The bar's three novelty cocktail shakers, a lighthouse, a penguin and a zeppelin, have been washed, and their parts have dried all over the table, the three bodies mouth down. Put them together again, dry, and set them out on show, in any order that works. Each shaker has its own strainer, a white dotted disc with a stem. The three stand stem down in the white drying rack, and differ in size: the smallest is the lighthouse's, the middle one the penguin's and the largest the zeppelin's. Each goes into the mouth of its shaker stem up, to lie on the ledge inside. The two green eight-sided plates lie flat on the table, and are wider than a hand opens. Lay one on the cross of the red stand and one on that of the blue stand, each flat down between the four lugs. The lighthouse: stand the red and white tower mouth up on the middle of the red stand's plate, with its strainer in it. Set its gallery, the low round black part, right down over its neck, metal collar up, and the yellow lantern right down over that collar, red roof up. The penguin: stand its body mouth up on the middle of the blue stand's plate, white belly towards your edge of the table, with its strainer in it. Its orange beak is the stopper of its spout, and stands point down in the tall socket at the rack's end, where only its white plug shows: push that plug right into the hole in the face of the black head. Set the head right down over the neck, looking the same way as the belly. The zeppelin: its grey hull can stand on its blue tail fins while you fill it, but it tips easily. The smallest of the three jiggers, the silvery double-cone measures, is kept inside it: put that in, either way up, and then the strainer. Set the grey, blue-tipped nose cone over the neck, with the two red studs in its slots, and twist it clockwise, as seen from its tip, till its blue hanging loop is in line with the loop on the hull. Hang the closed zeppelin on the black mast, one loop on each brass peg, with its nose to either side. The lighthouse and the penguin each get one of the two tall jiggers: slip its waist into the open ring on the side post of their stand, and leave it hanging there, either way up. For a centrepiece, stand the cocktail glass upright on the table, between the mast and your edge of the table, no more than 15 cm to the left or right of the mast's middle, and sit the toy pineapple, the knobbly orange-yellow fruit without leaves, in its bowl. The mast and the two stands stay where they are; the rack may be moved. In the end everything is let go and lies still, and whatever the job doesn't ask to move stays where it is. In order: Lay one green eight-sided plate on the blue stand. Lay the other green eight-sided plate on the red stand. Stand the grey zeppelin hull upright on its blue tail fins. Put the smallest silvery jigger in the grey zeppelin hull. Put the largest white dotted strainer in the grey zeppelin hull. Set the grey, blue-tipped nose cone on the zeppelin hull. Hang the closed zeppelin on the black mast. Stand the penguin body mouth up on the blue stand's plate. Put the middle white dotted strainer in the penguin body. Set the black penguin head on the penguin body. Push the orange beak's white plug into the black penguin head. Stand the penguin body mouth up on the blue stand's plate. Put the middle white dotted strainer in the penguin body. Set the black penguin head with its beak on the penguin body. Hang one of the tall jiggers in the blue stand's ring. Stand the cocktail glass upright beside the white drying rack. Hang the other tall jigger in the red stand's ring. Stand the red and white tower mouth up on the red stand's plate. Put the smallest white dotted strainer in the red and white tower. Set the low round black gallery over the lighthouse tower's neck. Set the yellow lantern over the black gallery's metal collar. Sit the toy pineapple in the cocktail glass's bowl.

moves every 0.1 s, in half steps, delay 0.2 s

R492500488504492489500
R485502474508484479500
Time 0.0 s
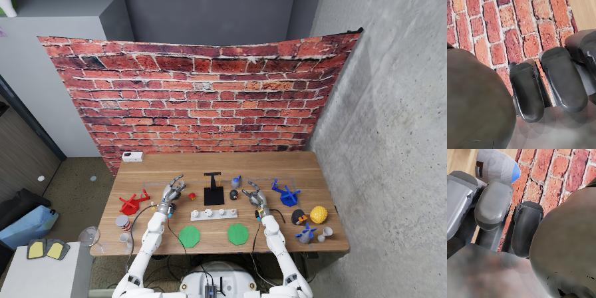C549 R530803432409503541463453420095e573771292 L440782431592481534477542588095e399769292

R482502458515474464488
R477504444518468453488
R479506443521464449488
R477504440521462449492
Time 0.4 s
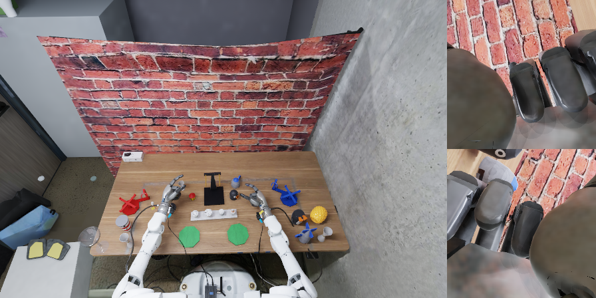C549 R527803424406523526467470410083e579768292 L440782431592481534477542588095e399769292

R481506443521462449490
R481502445522460451493
R483502445522458453490
R484504448522458453493
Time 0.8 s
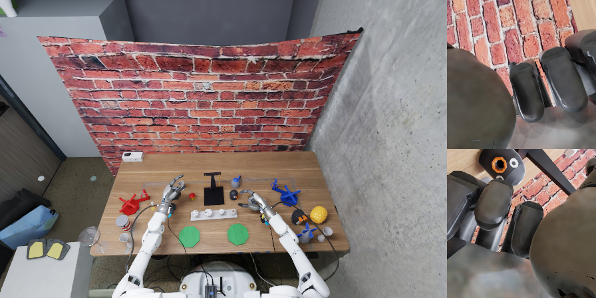C549 R522805412416554507488493401067e588762292 L440782431592481534477542588095e399769292

R486506448522458453491
R484506448522458453493
R488510449523458456491
R488512447523456456494
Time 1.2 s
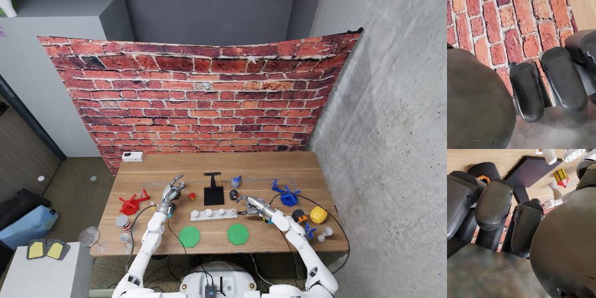C549 R519808400439579494518507402051e594755296 L440782431592481534477542588095e399769292

R492528447519456455500
R494536452519456455500
R497544453519456455500
R499544455519456455500
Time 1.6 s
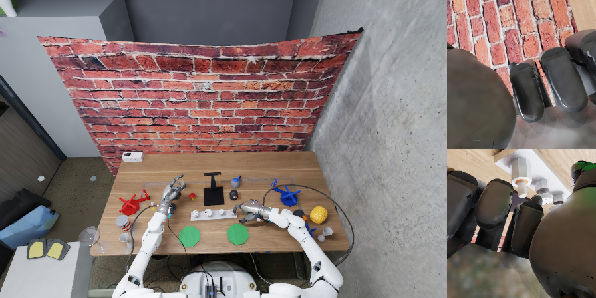C549 R518815389471595493550509414044e597749299 L440782431592481534477542588095e399769292

R499534465515464464500
R499522475511472476500
R498510487506486489500
R497502495
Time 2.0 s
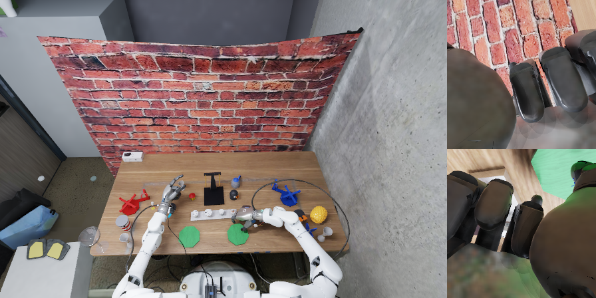C549 R519823382498600500572501431044e597747302 L440782431592481534477542588095e399769292

hold
hold
hold
R500514500
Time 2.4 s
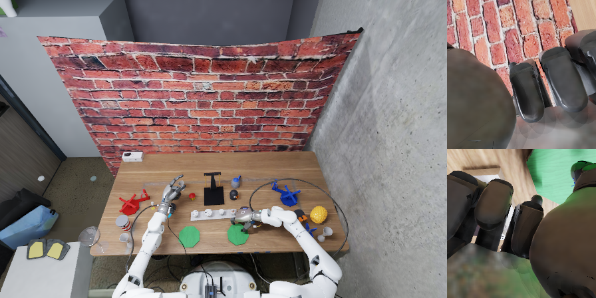C549 R519823381499600501573501432044e596747303 L440782431592481534477542588095e399769292

R500526500
R498528498
R498522498
R498516498
R500518498
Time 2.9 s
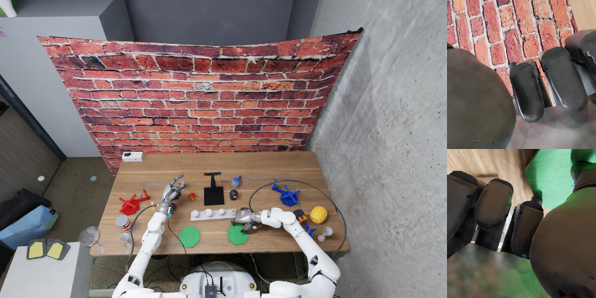C549 R519827382498600501573502432044e595748303 L440782431592481534477542588095e399769292

R501516486499498496500
R503516476497496495500
R503516458496494497500
R501516443496490497500
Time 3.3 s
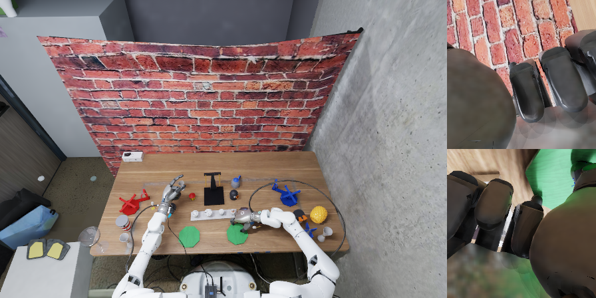C549 R518827382498600502574503432044e596749303 L440782431592481534477542588095e399769292

R501516437496490497500
R503516435496490497500
R503516437496490497500
R503516437496490497500
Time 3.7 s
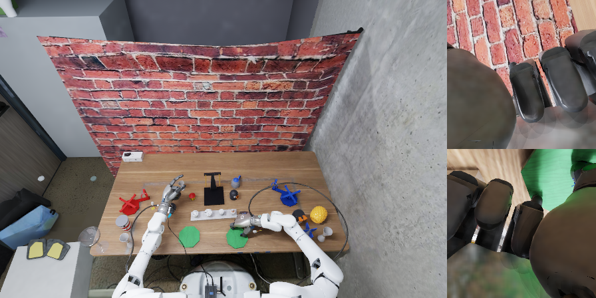C549 R518827373498600502577503436044e598747299 L440782431592481534477542588095e399769292

R503516437496490497500
R504516440496490497500
R503516454496492497500
R504516460496494497500
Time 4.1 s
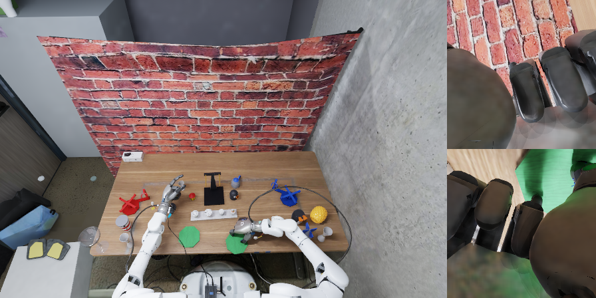C549 R517827365498600502580503441044e601746296 L440782431592481534477542588095e399769292

R500500500500500500500
R500500500500500500500
R502502511
R503502507
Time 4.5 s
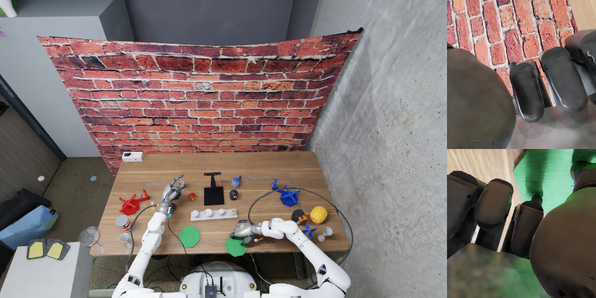C549 R517827364498600501581503441044e601745295 L440782431592481534477542588095e399769292

R501502506
hold
hold
hold
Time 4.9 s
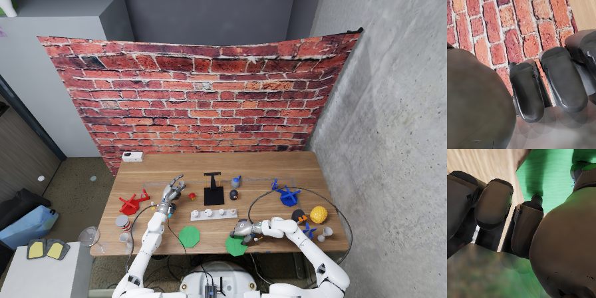C549 R517827364498600502581503441044e601746296 L440782431592481534477542588095e399769292

R502508500
R502514500
R502514492
R503514484
R505512475
R504512468
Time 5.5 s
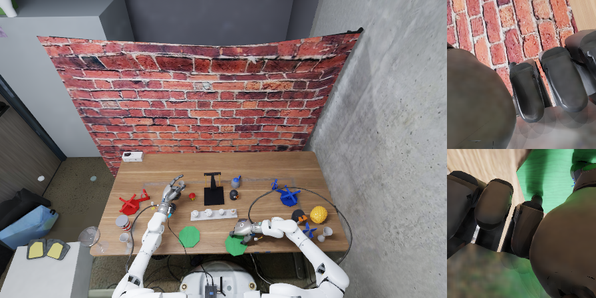C549 R517827365497600503581504441044e601746295 L440782431592481534477542588095e399769292

R505514466
R504514468
R503514474
R504514472
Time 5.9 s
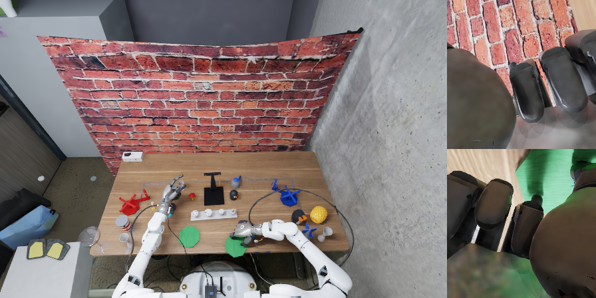C549 R517826362497600503580505441044e602745293 L440782431592481534477542588095e399769292

R504514470
R504514470
R505514476
R504514482
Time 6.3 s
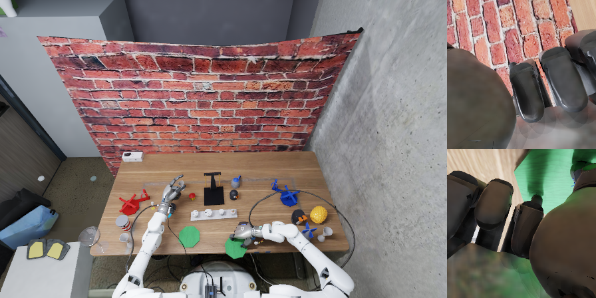C549 R517826360497600503580505441044e603744292 L440782431592481534477542588095e399769292

R505514485
R505514485
R505514485
R505514485
R505514485
R505514485
R505514485
R505514485
R505514485
R505514485
R505514485
R502502488
R502492492
R502470488
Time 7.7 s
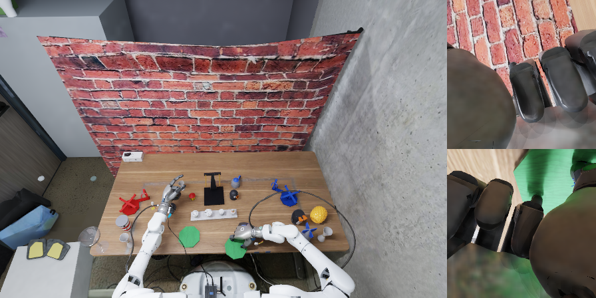C549 R517827359497600503580504441044e604743291 L440782431592481534477542588095e399769292

R502450490
R481454504491522516500
R459468512479546531500
R458488504470556537500
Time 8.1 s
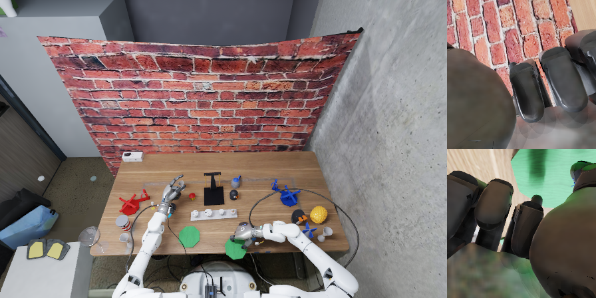C549 R516819359493600499577505436044e606741289 L440782431592481534477542588095e399769292

R460498496466558538500
R471504490461558539500e496526438
R475502483459556541500e493526435
R484500476455556540495
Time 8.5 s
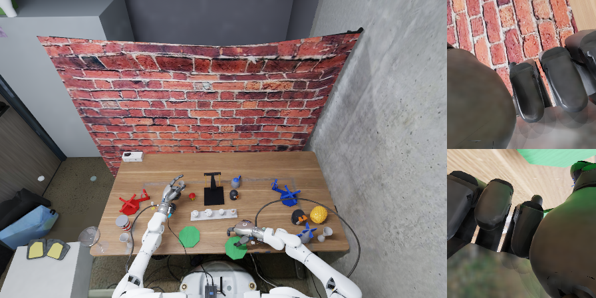C549 R508816361463592486543503410044e606743280 L440782431592481534477542588095e399769292

R490500471453554539495
R495498466453552539500
R498494461451552539500
R501492453449550539500
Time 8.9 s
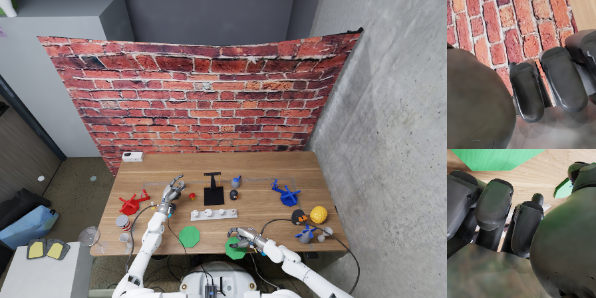C549 R506816358435573481510483402039e606745270 L440782431592481534477542588095e399769292

R503490447449548539500
R506490442447546538500
R506490440447544538500
R509494436445544538496e492480421
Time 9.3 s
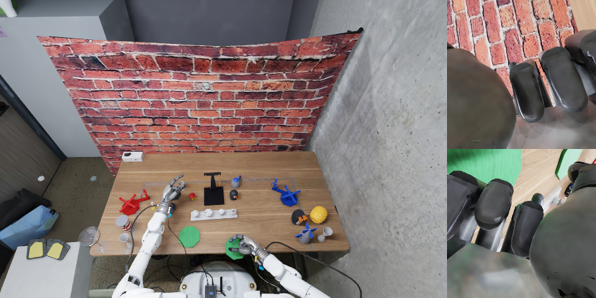C549 R506813350411544488485448416039e606743257 L440782431592481534477542588095e399769292

R510496433443544537500e489478416
R516504432442546535500
R522512431440546533500
R536542446439544526500
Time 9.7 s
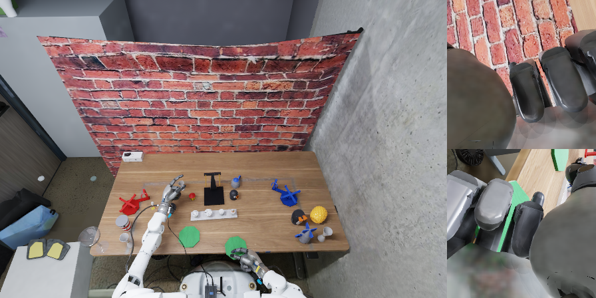C549 R509813337402514510483412455035e604738242 L440782431592481534477542588095e399769292

R548566463441544521500
R559576510448542514500
R562576547457540512500
R547544571476528509500
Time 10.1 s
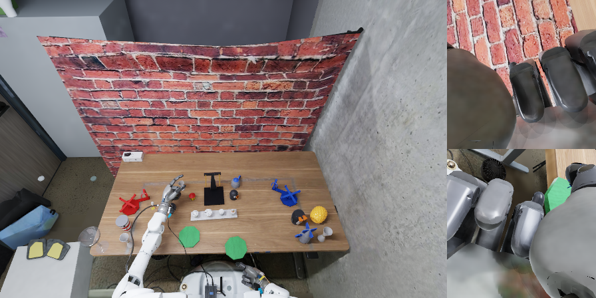C549 R517825329408508537492400502035e601738234 L440782431592481534477542588095e399769292

R529520567486518509500
R514506542495510505500
R504500519
hold
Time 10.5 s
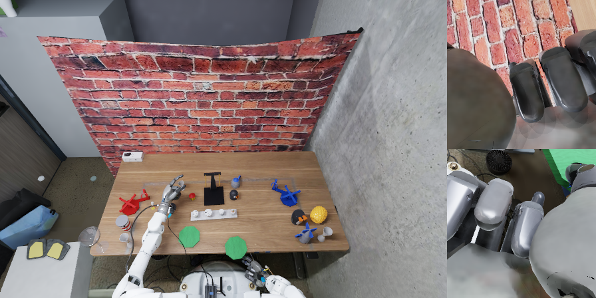C549 R525831340414509550499401516035e599745237 L440782431592481534477542588095e399769292

hold
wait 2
R489498512
R479498522
R476496526
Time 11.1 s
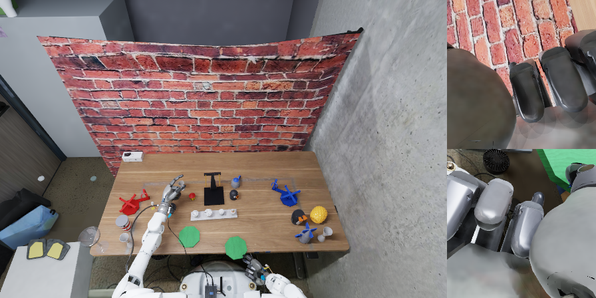C549 R524832341414510550498401516035e598747238 L440782431592481534477542588095e399769292

R481496523
R489500516
R492500511
R495500505500500502467
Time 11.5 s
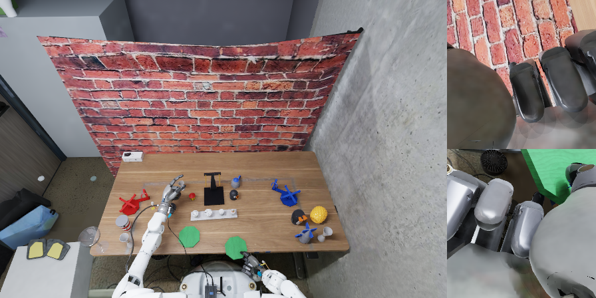C549 R521831345414509550499401515035e597750241 L440782431592481534477542588095e399769292

R496500501500500502467
R498502498498500502494
R499504496
R501504496
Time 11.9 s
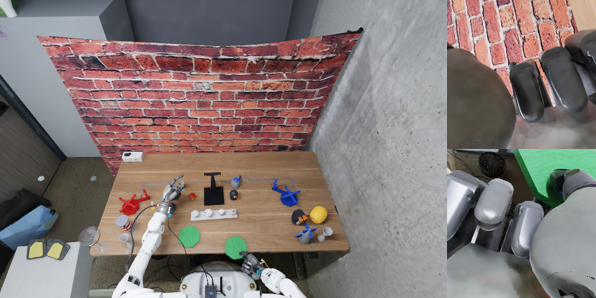C549 R520831347414508551500401515006e596751242 L440782431592481534477542588095e399769292

R501504496
R501496496
R501488496
R500478498
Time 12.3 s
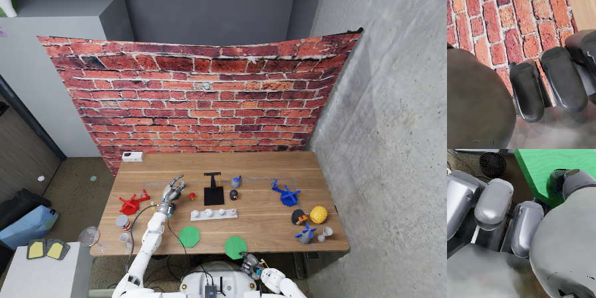C549 R520831346414508550500401516006e596750241 L440782431592481534477542588095e399769292

R500466502
R499474504
R499486504
R498494502
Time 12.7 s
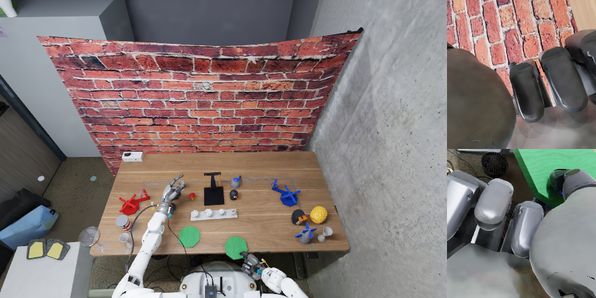C549 R520827346414509550499401516006e597749241 L440782431592481534477542588095e399769292

R497494504
R497494504
R497494504
R500496502
R500496502
hold
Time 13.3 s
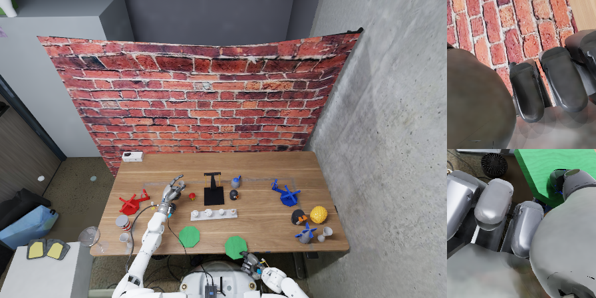C549 R520827346414509550499401516006e598749241 L440782431592481534477542588095e399769292

hold
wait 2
R499478496497498504498
R493454493494494507498
R509434528499496504498
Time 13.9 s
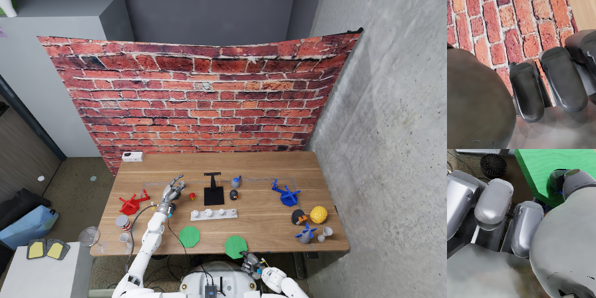C549 R520825346414508550501402517006e599748242 L440782431592481534477542588095e399769292

R527428567504502501498
R546442597506510499498
R554458607504516501498
R564476609502524500498
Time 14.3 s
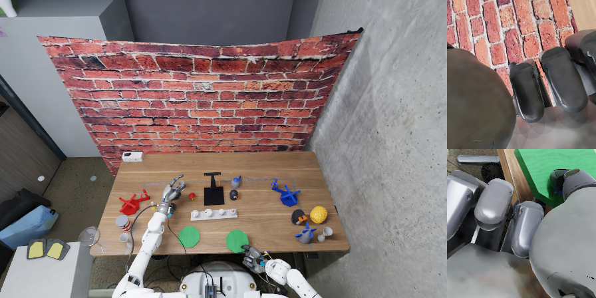C549 R523813355414506551504402518006e601746247 L440782431592481534477542588095e399769292

R569484612502528500498
R569494604502532502498
R571500600501536504498
R575504593503538505498e490522537
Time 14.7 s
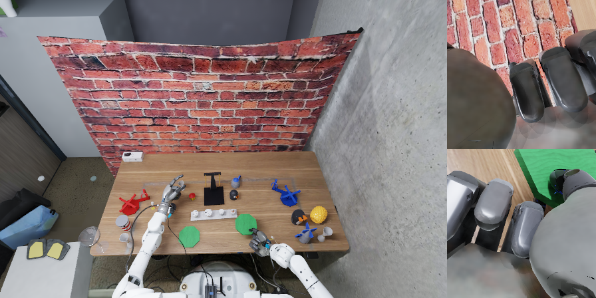C549 R537810376426505567508402517006e601750255 L440782431592481534477542588095e399769292

R578504587504538503498e490518537
R579506573504538501498
R578502567506540501498
R577494554506540501498
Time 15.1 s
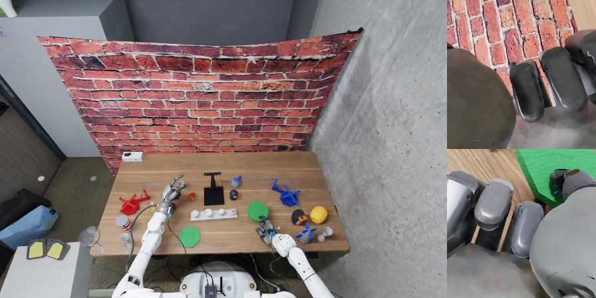C549 R554811393447502585514402511006e598756261 L440782431592481534477542588095e399769292

R576486546506538499498e487514522
R579486534506538501498e494508521
R578490526504538501498
R573490523503538505498
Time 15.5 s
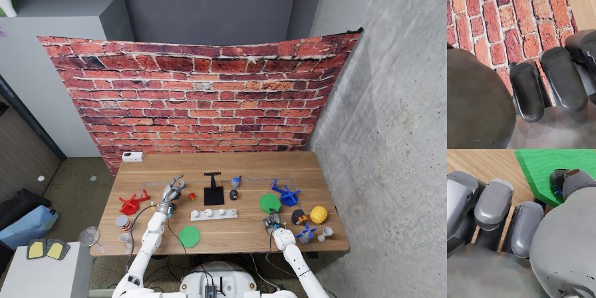C549 R571809402473498596516401503006e593761264 L440782431592481534477542588095e399769292

R566486528505538507498
R556480536506538509498e483516543
R547478542508536512498e484512556
R538480555506536511498
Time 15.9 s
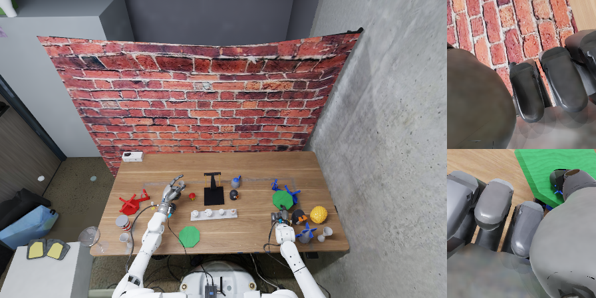C549 R585807407502496600521402495006e589765271 L440782431592481534477542588095e399769292

R534484562502536511498
R526506562490524500498e480494606
R523526558478514487498e516454620
R521526539479506483498
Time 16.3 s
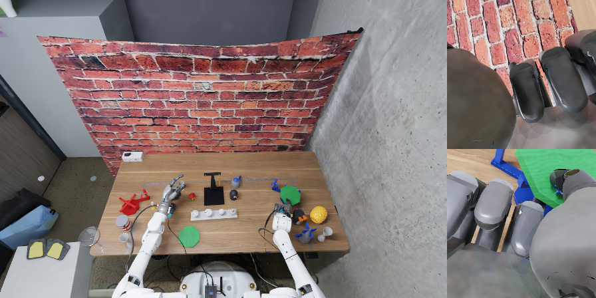C549 R593806417525498597524403492006e585765285 L440782431592481534477542588095e399769292

R521512527483500484498
R509504514491500492498e520462541
R506494509
R499494506
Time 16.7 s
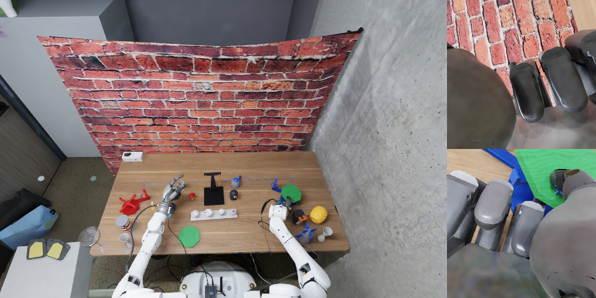C549 R597812421529508595517401504006e588758299 L440782431592481534477542588095e399769292

hold
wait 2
R502508502
R503514505502498500498
R500516502
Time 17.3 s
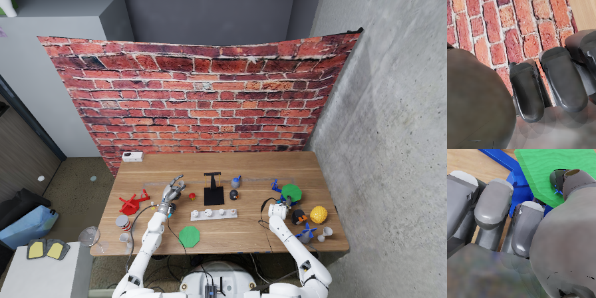C549 R597811422529507596516401503006e589757301 L440782431592481534477542588095e399769292

R500514498e515482507
R500512500e518476512
R502504502
R500504502
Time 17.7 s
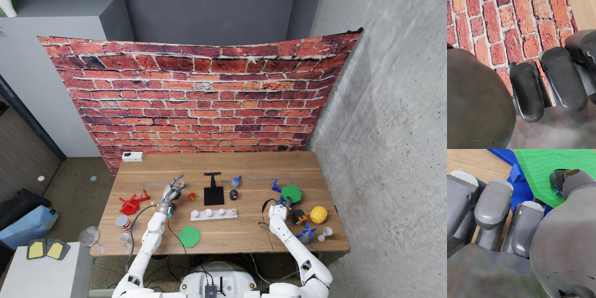C549 R597814422528507596517401503006e590756301 L440782431592481534477542588095e399769292

R500510500
R500512500e509486508
R500510498e509486508
R500504498
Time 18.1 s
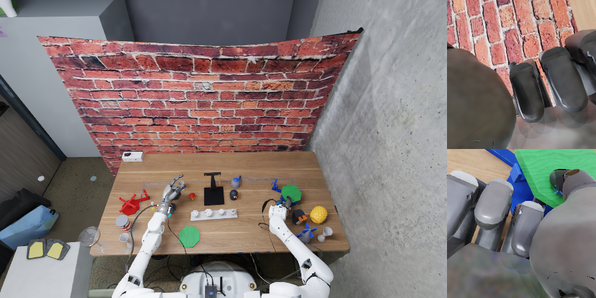C549 R597815423528506596517401502006e591754303 L440782431592481534477542588095e399769292

hold
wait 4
R500502498498498500530 L509506487505506515495
R500502498498498500530 L515512475510510531495
R500502500500500500517 L519524457516518550491
